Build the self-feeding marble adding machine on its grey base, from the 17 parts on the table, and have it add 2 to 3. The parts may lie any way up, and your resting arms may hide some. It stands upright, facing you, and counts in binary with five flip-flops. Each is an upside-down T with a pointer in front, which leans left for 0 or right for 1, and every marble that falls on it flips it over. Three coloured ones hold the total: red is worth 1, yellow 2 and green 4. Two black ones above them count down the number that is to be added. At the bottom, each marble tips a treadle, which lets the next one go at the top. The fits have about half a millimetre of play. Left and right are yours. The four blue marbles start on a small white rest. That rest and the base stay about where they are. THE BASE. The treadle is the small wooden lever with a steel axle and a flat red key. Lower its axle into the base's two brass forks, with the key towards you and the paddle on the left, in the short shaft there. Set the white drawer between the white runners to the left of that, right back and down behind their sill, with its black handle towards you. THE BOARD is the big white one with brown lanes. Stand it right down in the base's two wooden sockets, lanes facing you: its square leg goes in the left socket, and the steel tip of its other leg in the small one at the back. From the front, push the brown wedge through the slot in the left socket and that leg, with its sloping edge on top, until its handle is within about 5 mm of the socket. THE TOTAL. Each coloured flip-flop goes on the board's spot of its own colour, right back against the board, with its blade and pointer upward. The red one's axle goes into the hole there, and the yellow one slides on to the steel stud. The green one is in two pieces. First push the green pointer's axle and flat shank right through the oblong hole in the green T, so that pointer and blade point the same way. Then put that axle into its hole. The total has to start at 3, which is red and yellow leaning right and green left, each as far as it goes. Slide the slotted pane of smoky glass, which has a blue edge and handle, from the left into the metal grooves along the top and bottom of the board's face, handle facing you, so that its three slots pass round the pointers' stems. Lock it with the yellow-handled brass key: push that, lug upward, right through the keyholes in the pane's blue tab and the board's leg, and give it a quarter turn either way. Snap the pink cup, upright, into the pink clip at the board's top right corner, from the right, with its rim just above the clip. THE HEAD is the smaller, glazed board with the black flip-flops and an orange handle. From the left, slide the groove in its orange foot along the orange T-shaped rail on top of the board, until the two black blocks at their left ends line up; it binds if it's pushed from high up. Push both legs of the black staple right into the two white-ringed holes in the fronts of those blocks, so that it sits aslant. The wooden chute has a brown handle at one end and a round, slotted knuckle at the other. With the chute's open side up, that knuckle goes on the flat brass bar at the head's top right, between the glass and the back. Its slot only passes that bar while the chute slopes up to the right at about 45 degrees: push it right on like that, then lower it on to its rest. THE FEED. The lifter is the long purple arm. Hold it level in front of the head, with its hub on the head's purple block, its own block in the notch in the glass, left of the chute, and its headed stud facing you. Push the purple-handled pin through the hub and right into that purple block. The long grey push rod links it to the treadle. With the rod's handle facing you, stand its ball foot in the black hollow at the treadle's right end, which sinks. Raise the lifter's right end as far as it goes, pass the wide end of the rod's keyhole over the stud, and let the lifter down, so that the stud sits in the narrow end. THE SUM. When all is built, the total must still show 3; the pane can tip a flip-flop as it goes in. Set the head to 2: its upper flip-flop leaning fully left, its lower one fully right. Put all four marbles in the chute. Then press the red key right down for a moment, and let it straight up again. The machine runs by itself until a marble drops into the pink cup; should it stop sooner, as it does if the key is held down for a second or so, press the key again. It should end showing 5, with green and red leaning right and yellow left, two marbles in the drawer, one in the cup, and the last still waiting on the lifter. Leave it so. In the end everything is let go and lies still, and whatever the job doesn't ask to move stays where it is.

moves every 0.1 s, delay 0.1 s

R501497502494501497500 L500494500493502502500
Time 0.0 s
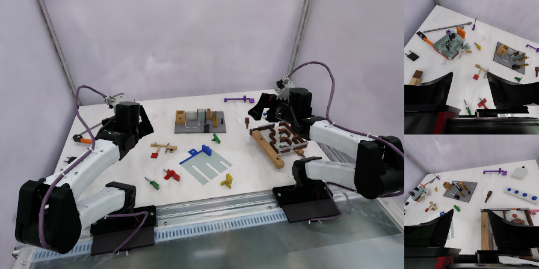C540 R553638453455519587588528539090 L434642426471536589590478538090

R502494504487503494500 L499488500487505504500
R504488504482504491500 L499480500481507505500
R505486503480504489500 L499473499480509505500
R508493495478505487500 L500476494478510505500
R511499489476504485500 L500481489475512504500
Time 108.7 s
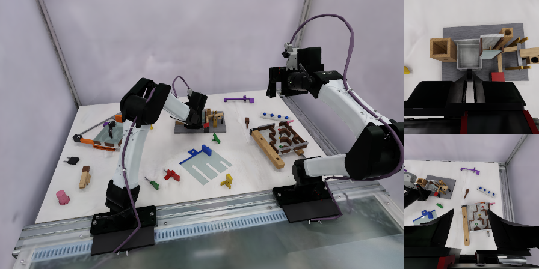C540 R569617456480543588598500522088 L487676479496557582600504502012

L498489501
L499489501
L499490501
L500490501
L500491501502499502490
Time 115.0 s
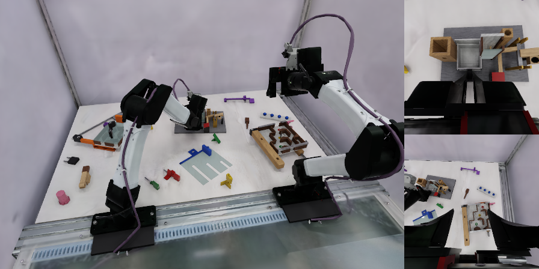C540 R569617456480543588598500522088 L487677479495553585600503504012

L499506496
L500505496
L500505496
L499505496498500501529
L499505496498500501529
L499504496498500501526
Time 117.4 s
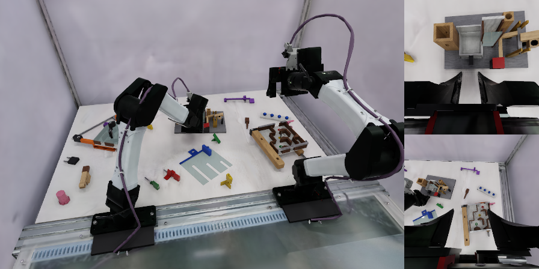C540 R569617456480543588598500522088 L486673470495558582600505503040

L501490504503499499500
L500497503
L500500502
L501500502
L501500502
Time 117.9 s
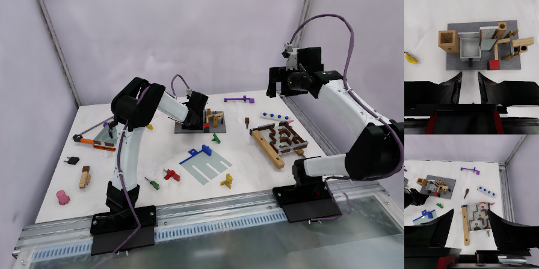C540 R569617456480543588598500522088 L486671471495555583600504504040

L501500502
L501501502
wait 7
L500502500
L500503500
L500503499
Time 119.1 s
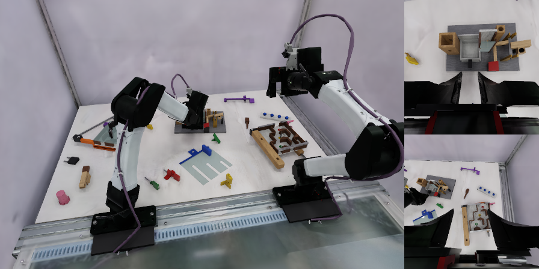C540 R569618456480543588598500522088 L487670471495555583600504504040

L500503499
R500507501495498498500 L488494494
R500514501490497496500 L477486488
R499516501488496496500 L473482486
R500518500486496495460 L468473480
R500522498485496495460 L466466479
R501522496484496495460 L465469474500502501500
R501523496483496496482 L464473471499502502500
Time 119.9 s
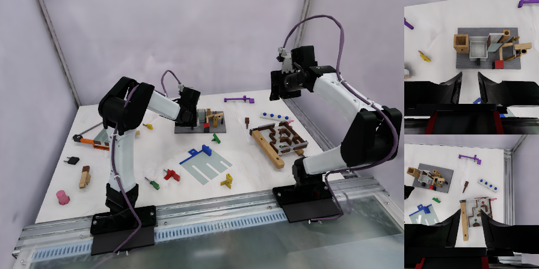C540 R569626458482559579597498524046 L477661467494553585600501506040

R501524496482497496487 L463477469498501502500
R501524496482497496500 L464481469497502503500
R501525494482497495500 L463482468497502503500
R502524494482496495500 L463482467497502503500
R502523494482496496500 L465485467497502503500
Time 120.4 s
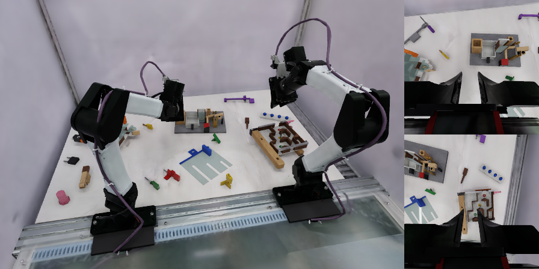C540 R569635458484574565597498526033 L466650460493550586600500509040

R503524494481497495500 L465486467497502502500
R503524494481497495500 L465487467496502502500
R504524493481497495500 L465489468495502503500
R505522492482498495500 L468487470496503503500
R507521492483498494500 L471485471497503502500
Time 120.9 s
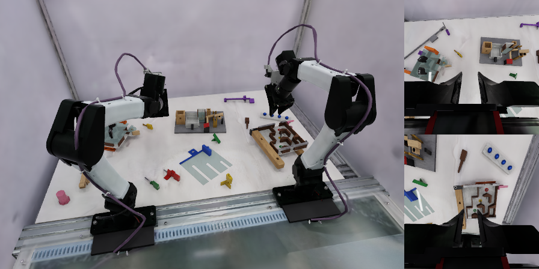C540 R570645458487587547596499528033 L453638452490547588599498512040

R508520492483499494500 L472483472497504502500
R507515493486499494500 L479489477497504502500
R507514493487499494500 L479488476497504502500
R507513492487498494500 L479485475498504502500
R507514492486498494500 L474478473499504501500
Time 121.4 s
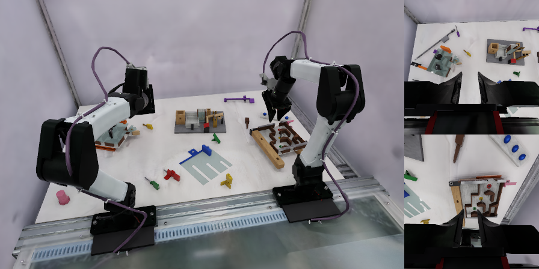C540 R571653458492595531596499529033 L441631445489546588599498514040

R506516492485498495500 L473472471501504501500
R505515491485498495500 L478474472501505501500
R505511490487498496500 L484482473499506501500
R505507490490498496500 L492492478497506501500
R504506490490498496500 L495497481496506501500
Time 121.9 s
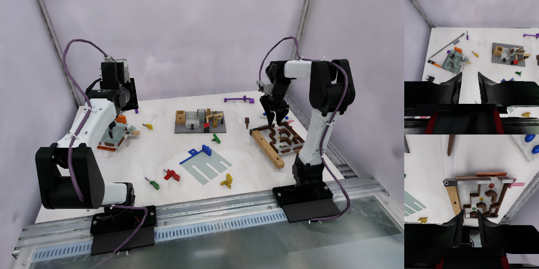C540 R571659458495598519595499531033 L429620436486542590598497517040

R504506491490498496500 L496499483497505501500
R504506491490498497500 L495499483498504501500
R504506490491498497500 L496497485499503501500
R503505489491498497500 L501497489499504501500
R502505490490498497500 L503499493499505501500
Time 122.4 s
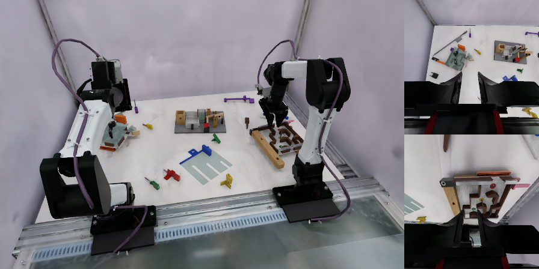C540 R572662458497599513595499531033 L426619432485544589598497518040

R502506491490498498500 L504500495499505501500
R502507490490498498500 L503501495499504501500
R501507489490498498500 L503500496499504501500
R501504489491499498500 L503500496499503501500
R501501490493499498500 L502499496
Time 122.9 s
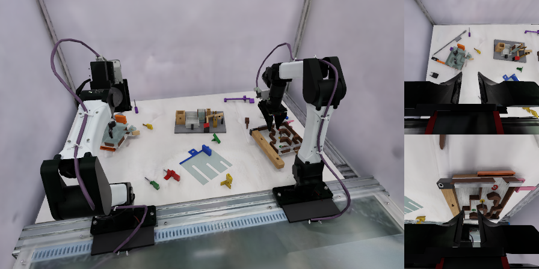C540 R572666458498600507595500531033 L427619432487545589599497515040

R501499489494499499500 L502498497
R501498490495499499500 L501498499
R501498490495499499500
R501498490495499499500
R501498491495499499500
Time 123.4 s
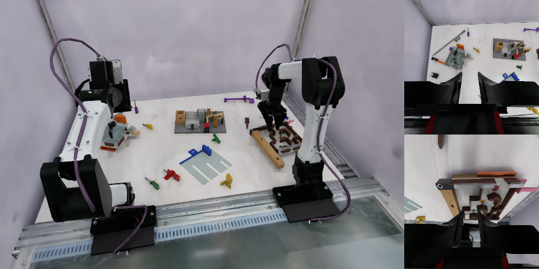C540 R572666458498600506595500531033 L427618431489544589599498514040

R500498493496499499500
R500499496
R500501498
hold
hold
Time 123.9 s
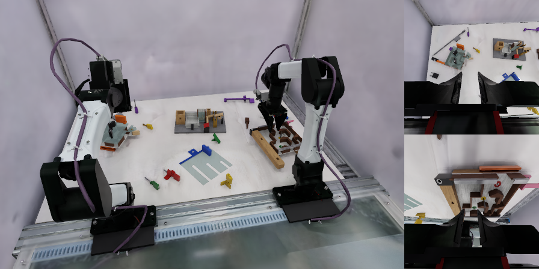C540 R572665456499600502595501532033 L427618431489544589599498514040

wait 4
R501508499
R501514497500499499500
R502517496
R502520494
R502519496
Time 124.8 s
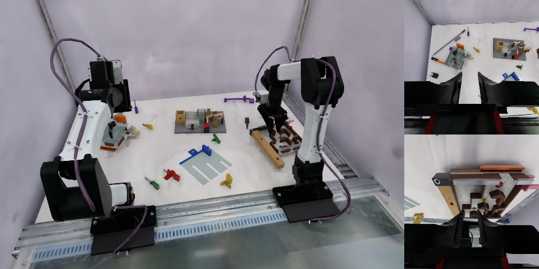C540 R572667455499600501594500533033 L427619431489545589599498514040

R502518497
R502515498
R502514498
R502514497
R502513496
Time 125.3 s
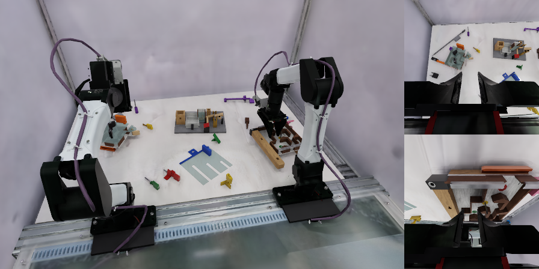C540 R572672454500600501594500533033 L427619431489545589599498514040

R502512496
R502512497
R502510498
R502509497
R502507497
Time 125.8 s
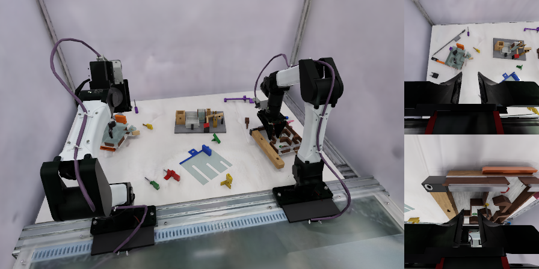C540 R572674454500600501594500533033 L427619431489545589599498514040

R502506497
R502506497
R502506497
R502505497
R502503498
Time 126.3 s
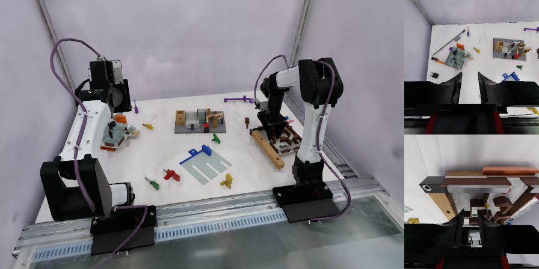C540 R573675453500600501594500533033 L427619431489545589599498514040

hold
hold
hold
R500499500500500500467
R500499500500500500467
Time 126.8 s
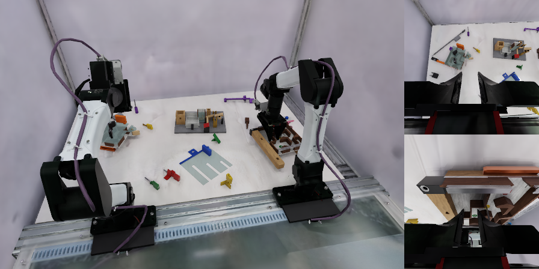C540 R573676453500600501594500533027 L427619431489545589599498514040

R500499500500500500480
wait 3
R499489501501500501497
R499479502
R499474502
R499470503
R500471502
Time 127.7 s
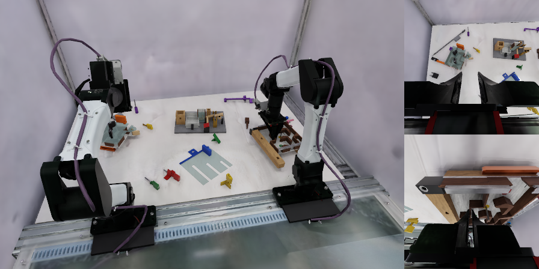C540 R573674453500600501594500534004 L427619431489545589599498514040

R500473499
R500475498
R500475498501501501497
R500476500
R499477502
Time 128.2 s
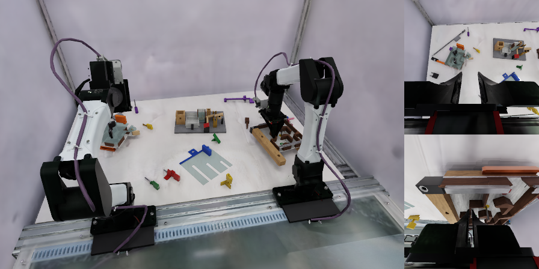C540 R573671453501600498594500534004 L427619431489545589599498514040

R500480501503501501497
R500481501
R500481501503501501497
R500481502503501501497
R500483502503501501497
